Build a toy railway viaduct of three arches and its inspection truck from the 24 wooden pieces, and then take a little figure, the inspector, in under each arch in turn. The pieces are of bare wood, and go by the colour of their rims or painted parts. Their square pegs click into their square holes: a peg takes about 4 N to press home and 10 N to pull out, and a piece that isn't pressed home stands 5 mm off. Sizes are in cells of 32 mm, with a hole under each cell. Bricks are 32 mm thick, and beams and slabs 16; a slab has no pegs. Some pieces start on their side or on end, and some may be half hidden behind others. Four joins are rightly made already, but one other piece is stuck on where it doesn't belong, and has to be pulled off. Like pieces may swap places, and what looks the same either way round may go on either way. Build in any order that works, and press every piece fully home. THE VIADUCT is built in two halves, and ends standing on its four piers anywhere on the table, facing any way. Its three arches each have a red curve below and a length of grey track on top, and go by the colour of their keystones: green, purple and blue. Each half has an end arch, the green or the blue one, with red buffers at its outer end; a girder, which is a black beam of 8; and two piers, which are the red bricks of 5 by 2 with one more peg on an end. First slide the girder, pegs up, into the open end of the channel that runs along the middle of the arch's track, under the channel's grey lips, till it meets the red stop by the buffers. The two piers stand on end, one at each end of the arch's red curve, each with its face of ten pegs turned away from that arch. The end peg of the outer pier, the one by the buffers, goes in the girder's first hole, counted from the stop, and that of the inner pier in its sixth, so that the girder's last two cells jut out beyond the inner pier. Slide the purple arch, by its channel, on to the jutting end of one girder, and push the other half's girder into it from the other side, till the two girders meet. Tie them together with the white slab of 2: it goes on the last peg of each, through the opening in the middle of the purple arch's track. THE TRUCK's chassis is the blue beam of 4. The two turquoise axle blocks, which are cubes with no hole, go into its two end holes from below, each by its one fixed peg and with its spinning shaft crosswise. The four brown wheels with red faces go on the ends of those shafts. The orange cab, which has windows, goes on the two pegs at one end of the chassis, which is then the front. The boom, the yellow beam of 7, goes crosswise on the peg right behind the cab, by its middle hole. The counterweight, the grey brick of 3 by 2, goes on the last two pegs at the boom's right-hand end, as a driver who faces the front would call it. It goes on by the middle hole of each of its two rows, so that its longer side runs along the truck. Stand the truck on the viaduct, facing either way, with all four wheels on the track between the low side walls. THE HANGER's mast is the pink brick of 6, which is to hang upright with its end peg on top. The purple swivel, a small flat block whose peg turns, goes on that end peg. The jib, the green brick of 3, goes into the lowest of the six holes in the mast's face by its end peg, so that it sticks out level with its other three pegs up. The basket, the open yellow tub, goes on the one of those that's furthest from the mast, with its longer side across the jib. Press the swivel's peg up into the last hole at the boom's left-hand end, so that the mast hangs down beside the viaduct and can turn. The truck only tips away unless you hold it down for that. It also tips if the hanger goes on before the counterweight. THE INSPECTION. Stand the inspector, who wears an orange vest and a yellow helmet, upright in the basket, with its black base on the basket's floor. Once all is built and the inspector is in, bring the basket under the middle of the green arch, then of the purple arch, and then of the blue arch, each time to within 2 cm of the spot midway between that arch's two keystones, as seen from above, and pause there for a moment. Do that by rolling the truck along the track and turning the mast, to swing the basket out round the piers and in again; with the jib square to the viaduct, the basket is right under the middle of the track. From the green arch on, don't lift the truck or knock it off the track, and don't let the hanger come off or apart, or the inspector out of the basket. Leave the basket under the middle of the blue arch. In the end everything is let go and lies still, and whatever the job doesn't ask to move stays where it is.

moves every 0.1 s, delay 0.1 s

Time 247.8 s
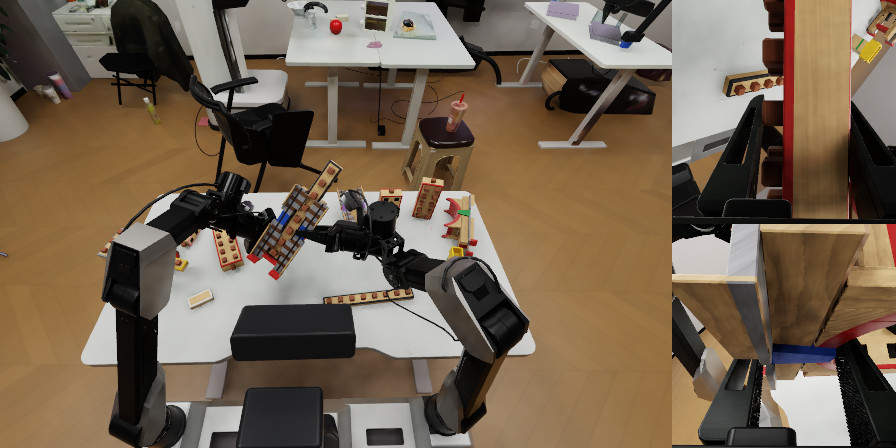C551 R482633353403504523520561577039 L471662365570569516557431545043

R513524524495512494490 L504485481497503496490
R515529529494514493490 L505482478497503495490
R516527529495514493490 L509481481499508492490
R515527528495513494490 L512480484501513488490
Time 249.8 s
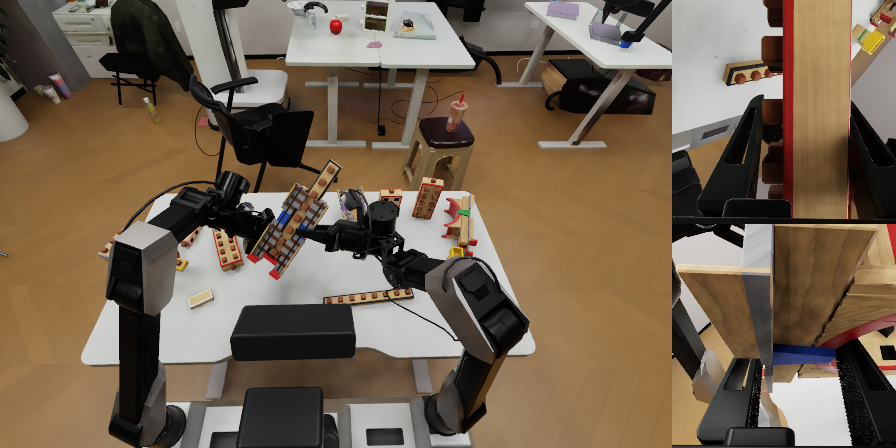C551 R482633353403504524521561576040 L471661364572568511557432547043

R498498496500498501490 L501500500
R499498497
R499499498
R499500498
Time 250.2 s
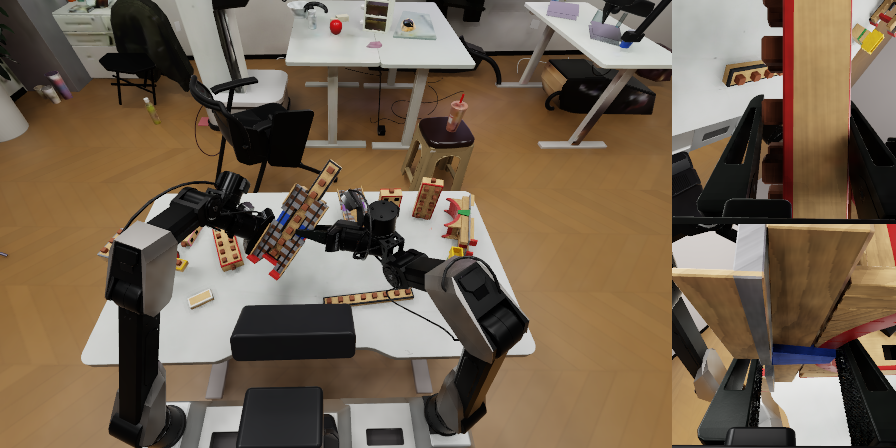C551 R482633353403503523520561576039 L471661364572568512557432546043

R499500498
R499500498
R499500498
R499500498
R499499498
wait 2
R502504504499502499490 L501497496
R505508509498504498490 L502495494500500499490
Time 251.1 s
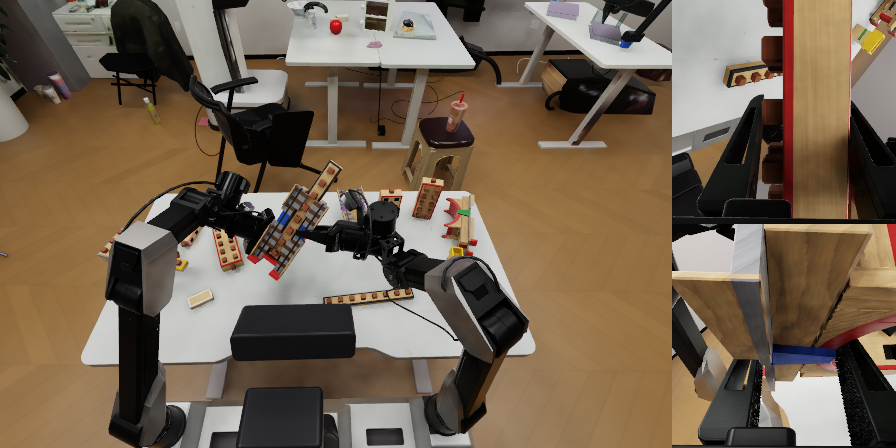C551 R482633353403503523520561576039 L471661364572568512557432545043

R506511511498506497490 L503492492
R507514515497508496490 L502491491500501498490
R509517519496510495490 L503489490
R511521523496511495490 L503487488499502497490
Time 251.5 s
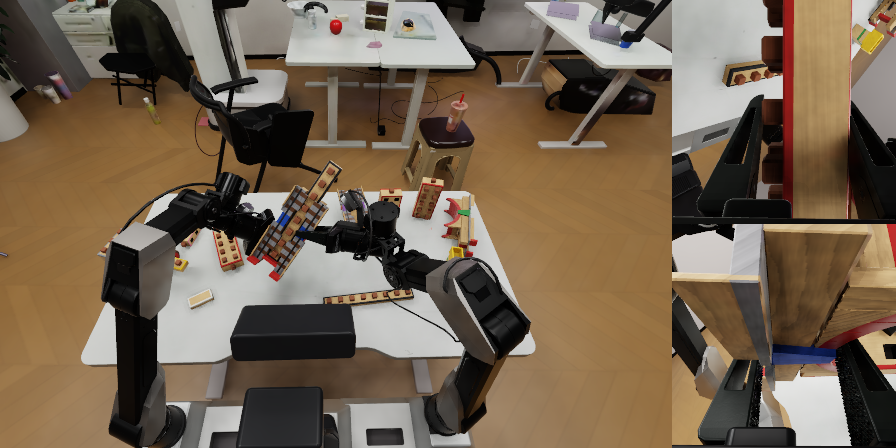C551 R482633352403504522520561576039 L471661363572568513557431545043

R511520523496511495490 L507486490500507493490
R511520523496511495490 L511485491501512488490
R511520523496510496490 L511488486494512490490
R511519522496510496490 L507492482486508495490
